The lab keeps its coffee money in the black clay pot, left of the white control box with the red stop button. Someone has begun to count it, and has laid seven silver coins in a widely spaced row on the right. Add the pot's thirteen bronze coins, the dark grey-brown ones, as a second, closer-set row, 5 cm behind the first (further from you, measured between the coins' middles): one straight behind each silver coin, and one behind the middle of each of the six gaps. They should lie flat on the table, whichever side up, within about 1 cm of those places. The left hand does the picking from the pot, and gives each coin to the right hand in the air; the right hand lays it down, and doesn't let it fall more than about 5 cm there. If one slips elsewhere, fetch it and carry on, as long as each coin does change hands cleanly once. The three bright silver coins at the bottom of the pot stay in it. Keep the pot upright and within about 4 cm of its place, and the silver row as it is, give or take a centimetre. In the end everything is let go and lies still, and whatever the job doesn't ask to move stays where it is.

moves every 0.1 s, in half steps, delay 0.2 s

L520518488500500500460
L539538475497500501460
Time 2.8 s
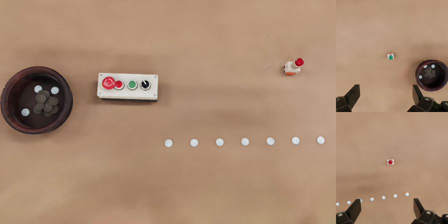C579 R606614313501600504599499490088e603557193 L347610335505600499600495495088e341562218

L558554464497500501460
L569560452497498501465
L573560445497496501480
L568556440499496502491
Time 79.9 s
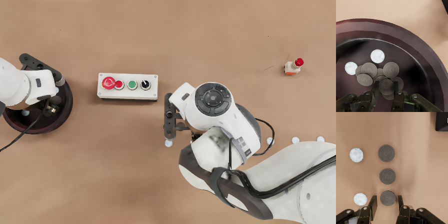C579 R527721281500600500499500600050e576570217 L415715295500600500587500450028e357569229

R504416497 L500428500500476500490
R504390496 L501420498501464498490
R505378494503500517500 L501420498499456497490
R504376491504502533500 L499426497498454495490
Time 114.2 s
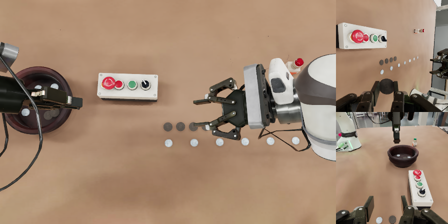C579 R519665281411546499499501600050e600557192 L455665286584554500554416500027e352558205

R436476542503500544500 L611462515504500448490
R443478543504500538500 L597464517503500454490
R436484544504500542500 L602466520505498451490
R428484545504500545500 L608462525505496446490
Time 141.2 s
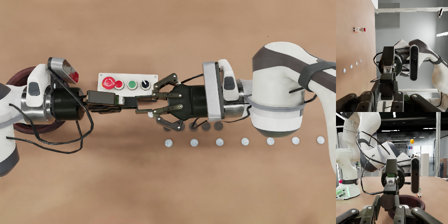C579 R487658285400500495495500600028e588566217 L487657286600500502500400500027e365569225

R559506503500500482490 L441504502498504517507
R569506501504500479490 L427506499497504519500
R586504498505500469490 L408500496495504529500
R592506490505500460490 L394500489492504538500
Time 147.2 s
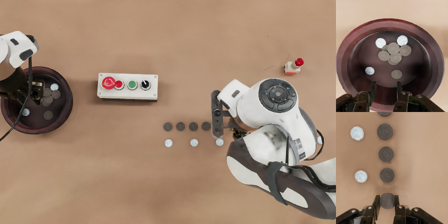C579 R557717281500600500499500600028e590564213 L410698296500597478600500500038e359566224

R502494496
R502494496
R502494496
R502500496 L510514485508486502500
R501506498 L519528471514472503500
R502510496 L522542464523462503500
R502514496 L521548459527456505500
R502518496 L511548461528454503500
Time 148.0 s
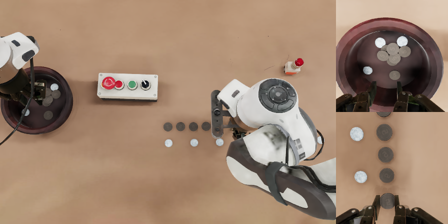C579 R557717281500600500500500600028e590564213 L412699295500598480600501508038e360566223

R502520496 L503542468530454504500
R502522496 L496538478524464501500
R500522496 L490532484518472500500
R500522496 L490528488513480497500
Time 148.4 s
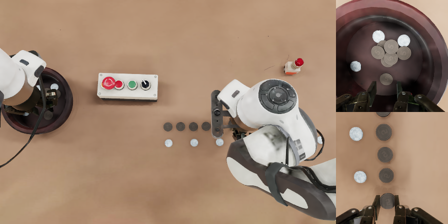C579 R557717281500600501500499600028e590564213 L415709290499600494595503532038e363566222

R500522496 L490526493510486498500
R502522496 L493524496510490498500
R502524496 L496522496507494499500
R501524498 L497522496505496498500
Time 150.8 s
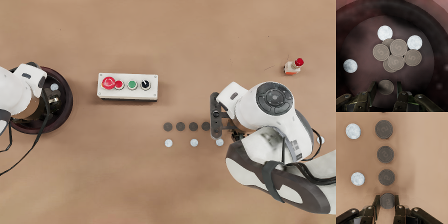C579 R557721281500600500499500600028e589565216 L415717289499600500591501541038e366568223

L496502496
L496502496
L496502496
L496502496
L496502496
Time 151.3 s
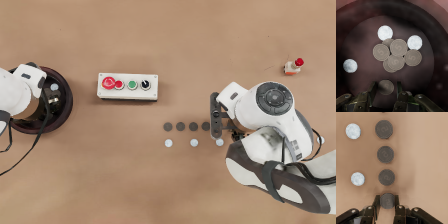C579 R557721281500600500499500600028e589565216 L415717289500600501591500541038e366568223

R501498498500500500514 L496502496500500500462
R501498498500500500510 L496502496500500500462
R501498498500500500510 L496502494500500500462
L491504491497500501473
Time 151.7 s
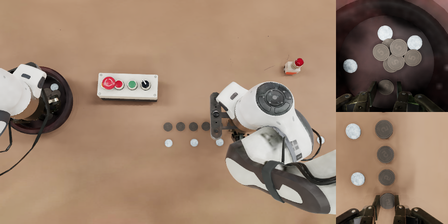C579 R557721281500600500499500600031e589565216 L415717290500600501591500541033e366568223

L491504491497500501473
L491504491497500501473
L491504491
L491504491
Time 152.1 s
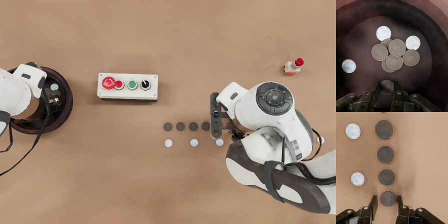C579 R557721281500600500499500600038e589565216 L415717290500600501591499541027e366568223

L491504491
L491504491
L491504491
L491504491
L491504491
L491504491
L491504491
L491504491
L491504491
R501492498500500500512 L491500491
R501486498500500500512 L491494491
R501464498500500500511 L490470493497506501490
R500442500 L491446496497512501490
R500414500 L489422499497524501490
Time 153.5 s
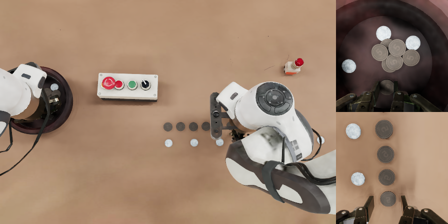C579 R557721281500600500499500600050e590565216 L415717290500600501591499541027e365568223

R498392499 L492402507498534499490
R492388498500500518500 L491390513498542499490
R488392496500500536500 L491388518498544499490
R484402496501498547500 L504386515502534483490
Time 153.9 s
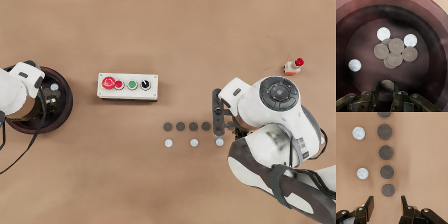C579 R558712281501600500500500600050e592562209 L414711289499600501595500533027e363565219

R489412495502496550500 L519384512504524466490
R483416494502496550500 L538386501504516453490
R477418497503498551500 L547390490503512445490
R467418499503498553500 L560394488506510443490
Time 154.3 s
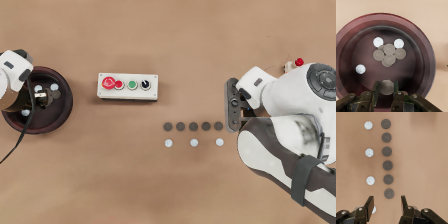C579 R553696282476597499500501600050e596558196 L415695292510599501598490518027e356561211

R459420502504500554500 L571398488507508441490
R451422504504500554500 L581404489509508442490
R443422507504500554500 L589410491510508440490
R435426510505498552500 L596416492511508443490
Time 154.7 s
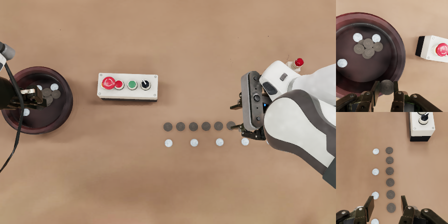C579 R548685281452588499500502600050e600557190 L423683290537593502592463515027e350558204

R430428514505500552500 L602420493511508443490
R445444517506500541500 L583434495510506458490
R444448519507500539500 L589436496508506457490
R438448520506500541500 L598432496508506453490
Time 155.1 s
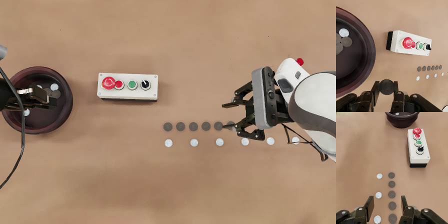C579 R541677281434575498500502600050e601557188 L433677289557582503581443513027e349557201

R445456520506502537500 L592434499508508457490
R441458524505502538500 L603432500509508455490
R436462526504502540500 L614432506509508451490
R442470527505502534500 L606438508509508455490
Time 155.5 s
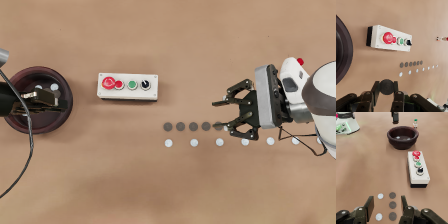C579 R533670281422562498499502600050e602557188 L441672287570571504570430511027e349557201

R437476531504502536500 L611444511510508454490
R431478535504502540500 L619446513510506449490
R440484535505502534500 L608448516510506454490
R435490537504504536500 L614450517510506454490
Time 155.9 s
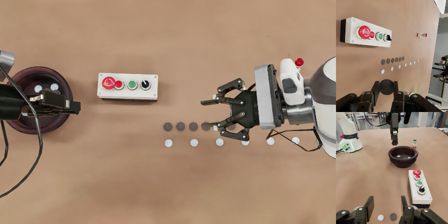C579 R524664280412547498499502600050e601557190 L452668285582556503556418509027e351558203

R427490539504504540500 L620448520510504449490
R436492537505504534500 L607448523510502454490
R432498537504504536500 L610450522511502452490
R423498537504506540500 L615448524514502446490
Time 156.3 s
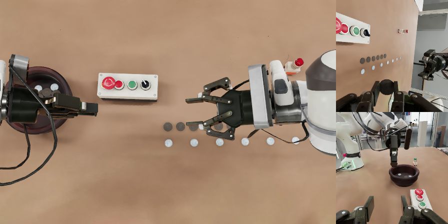C579 R513659280404527498498502600050e599558197 L465665283593537502537407507027e356560209

R435500537504506531500 L599450525512502454490
R429510534505506525500 L595454530512500454490
R428510536505506521500 L590454534511498456490
R426506532505506521500 L586450534512498454490
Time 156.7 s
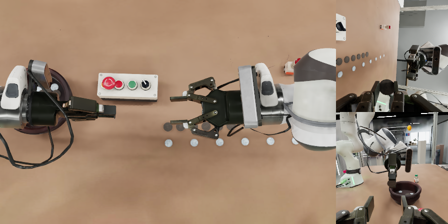C579 R505657281401511498498502600050e595560205 L476664282598521499521402505027e361563215

R437508531504506515500 L575452533513496462490
R446512531504506509500 L556456535511494470490
R455514531504506504500 L542454537511494479490
R460512531505508503500 L531450536509494482490
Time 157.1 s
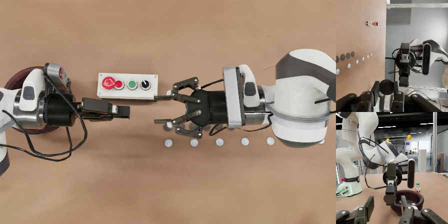C579 R496657281400503498498502600050e592562210 L483663281600508498508400504027e365567221

R465512529505508503500 L527448536511494483490
R472516529506508501500 L524448532509494482490
R474518529504508500500 L522450531508494484490
R473520531504508500500 L520460528507494486490
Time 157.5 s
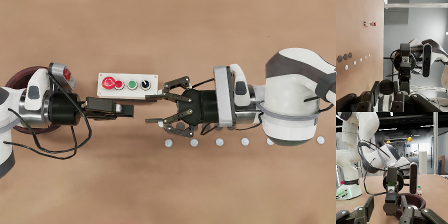C579 R492656281400502497497502600050e590563212 L485662282600506498506400503027e366568223

R470520532505510498500 L512476520504496491490
R469522531505510498500 L508492511503498495490
R474522529505508498500 L503502504
R478522529505508498500 L500504500
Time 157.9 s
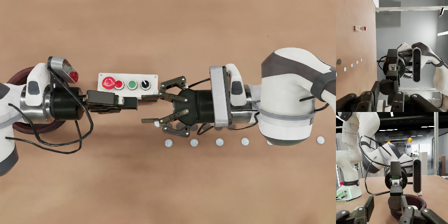C579 R490656282400501497497502600050e589563212 L487657286600500501500400500027e366568223

R485522530505508498500
R488522532505510498500
R487520529505510498500
R487520529505510498500
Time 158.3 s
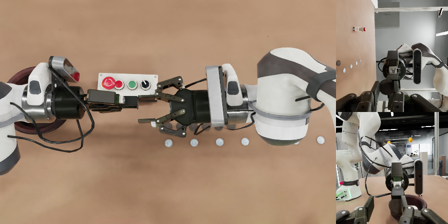C579 R488656282400501497497502600050e589564213 L487658286600499501499400500027e367569224

R488518523503506499500
R490514515
R495508511
R499502506
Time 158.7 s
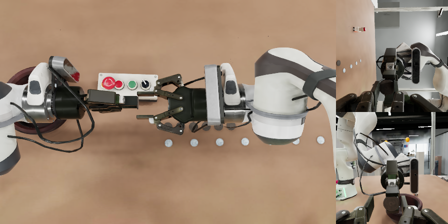C579 R487658284400502500500500600050e588564214 L487658286600499501499400500027e367569224

hold
R504494497
R504494497
R504494496
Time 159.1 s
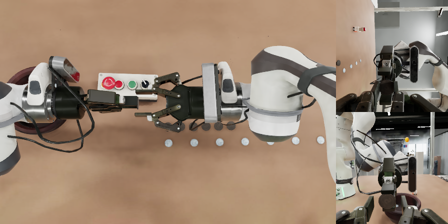C579 R486659286400502500500500600050e587565216 L487657286600499501499400500027e367569224

R504494496
R504494496
R504494496
R504494496
R504494496
R504494496 L499504497
R504496496 L499504497
R504498496 L499504497
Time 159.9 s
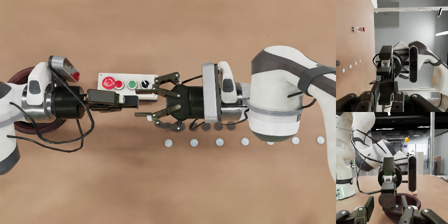C579 R486659286400502500500500600050e587565215 L487657286600499501499400500027e367569224

R504500496 L499504497
R504502496 L499504497
R504502497 L499502497
hold
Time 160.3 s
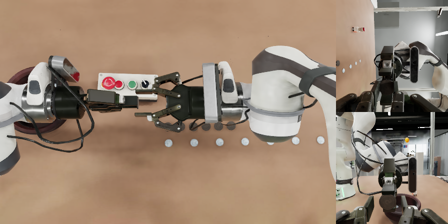C579 R487658285400502500500500600050e587565215 L487657286600499501499400500027e367569224

hold
hold
hold
hold
R502498501
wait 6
R500500500500500500460
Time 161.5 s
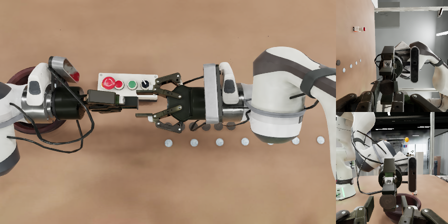C579 R487658285400502501501500600050e588565214 L487657286600500501500400500027e366569224

R500502500500500500460
R500502500500500500460
R500502500500500500468
R500500500500500500472
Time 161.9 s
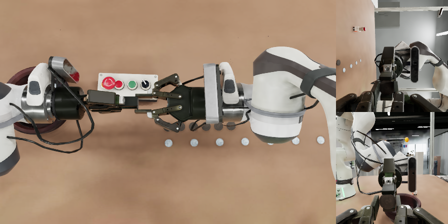C579 R487658285400502501501500600030e588565214 L487657286600500501500400500027e366569224

R500502500500500500472
R500500500500500500472
hold
L500500500500500500514
L500500500500500500511
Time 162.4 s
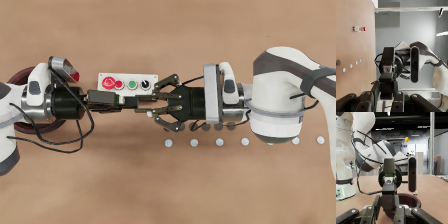C579 R487658285400502501501500600028e588565214 L487657286600500501500400500027e366569224

R530502499502500492490 L470502501500500509511
R559506498501500485490 L441504502499502515506
R572504496501500480490 L428504500499502520500
R586502494501498471490 L414502497497504528500
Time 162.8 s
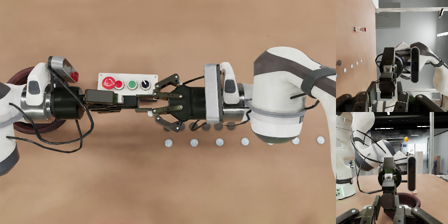C579 R489659286400505501501500600028e589564213 L485658286600502501502400501038e365568222

R591504488501498462490 L408502496495506536500
R572502487501496467490 L426502496497506532500
R572504485502498465490 L424502500496506534500
R576512482501496462490 L420510498497506537500
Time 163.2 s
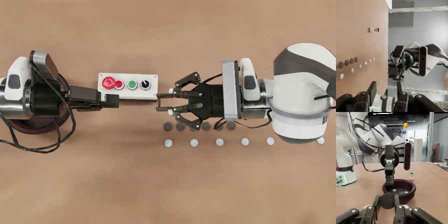C579 R501661287402518502502500600028e593561208 L475659287599516500516401502038e361564217

R566516484499496466490 L431514499497506532500
R574518486500496464490 L427516503496506534500
R579524486501496462490 L422520503495506536500
R569524488501498467490 L431520503496506534500
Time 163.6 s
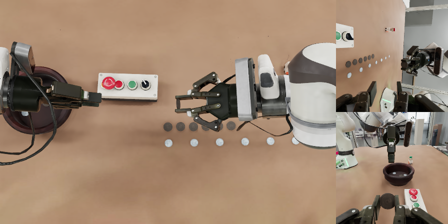C579 R513663286407538501501500600028e597558199 L464660288594535497535406504038e355560210

R573526488500498464490 L428520506496506534500
R576530487499496462490 L423524506496508538500
R569528488499496466490 L430524505496506534500
R571530488502496465490 L428526509495506536500
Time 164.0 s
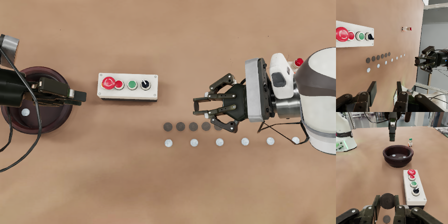C579 R525668285417555501501500600028e600557193 L453663289586551494552415505038e352559207

R573538488501496462490 L425530507496506538500
R564536488500496464490 L434530507496506534500
R564540488500496464490 L432530511495506536500
R567544487500496460490 L429534512496508538500
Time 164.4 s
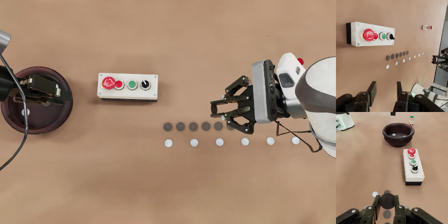C579 R535673284427568501501500600028e601557190 L444665290576564491565424506038e350558205

R557540488500496464490 L438532512496506534500
R557546488501496462490 L440534517495506536500
R560552488500496460490 L437538518494508539500
R551546488500496464490 L448534519495508533500
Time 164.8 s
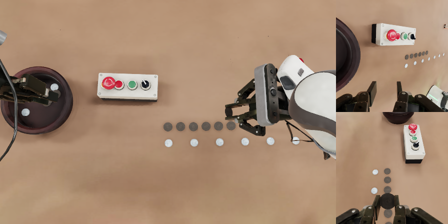C579 R545680284441580501501500600028e601557188 L434670291563577489578437506038e349558205

R550554489498496463490 L450540520494508535500
R552562490500496460490 L446550518491508540500
R544556493499496466490 L453548517491508536500
R540570496498494463490 L456554520490508538500
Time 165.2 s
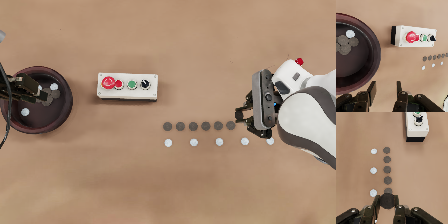C579 R556687282459591502502499600028e600557188 L424674292546588488589454505038e349558206

R542582496496494458490 L453562521488510541500
R531576500496494464490 L462554519488508537500
R524586501495496462490 L463562520487508538500
R522592505496496460490 L466566519488508541500
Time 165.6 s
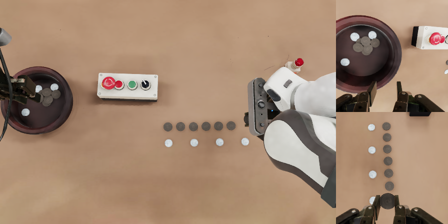C579 R563695281478597502502498600028e599557191 L417681293529594485596471505038e351559209

R518582505496496467490 L472560515488508537500
R506574505496494478490 L479562514491508531500
R503564508496494487490 L482562513491508527500
R502554510496494491490 L480560512493508523500
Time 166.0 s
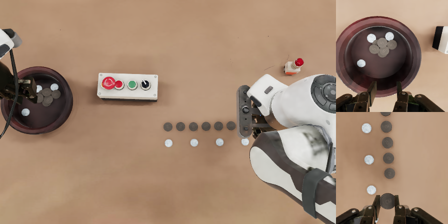C579 R567705280495600502501498600028e597558198 L413688294514597482599487504038e355561214

R499546511497496492490 L481554511492506521500
R498540513496496494490 L484548510493506519500
R496532512496496494490 L487536512493506514500
R496532513496494496490 L491526509494506513500
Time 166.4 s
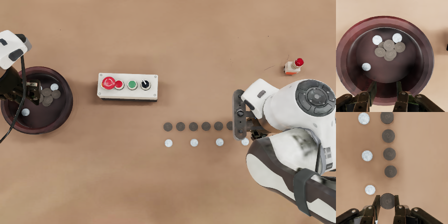C579 R568709280498600502501498600028e596559202 L411694294506598481600495503038e358564219

R496534513497494496490 L493518510495504511500
R496538513496496498490 L494514508496504509500
R496536513496496498490 L494512508494504508500
R496538512496496498490 L493514505494504508500
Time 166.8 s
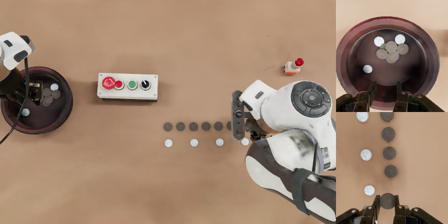C579 R568711280499600502501498600028e595560204 L411696295504598480600496503038e359565220

R496536512496496498490 L496514507495504506500
R496532512496496498490 L499512506
R496528512496494498490 L500508504
R496524512497494496490
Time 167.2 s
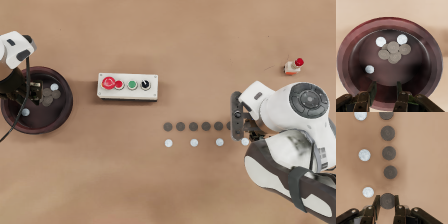C579 R568713279498600502501498600028e595561206 L410697295501598478600499501038e360566222

R496520513497494496490
R496520513496496498490 L499494497
R496520512496496498490 L497494496
R496520512496496498490 L497494496
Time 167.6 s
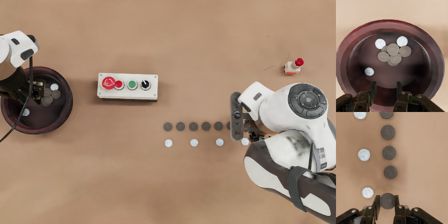C579 R568714280499600502501498600028e594561208 L410698296500597477600500501038e361567223

R496516507 L497494496
R498510504 L497494496
L497494496
R501496498 L497496496
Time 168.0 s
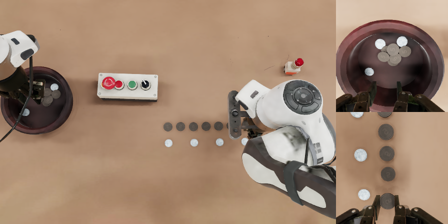C579 R567717281500600500499500600028e594562211 L410698296500597477600500501038e361567223

R502492496 L497496496
R500492496 L497500496
R500492496 L496502496
R500492496 L496502494
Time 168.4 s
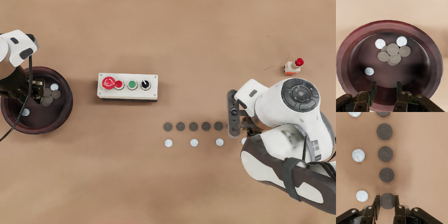C579 R567717282500600500499500600028e594563212 L410697296500597478600500501038e361566223

R500492496 L497502496
R502492496
R502492496
R502492496
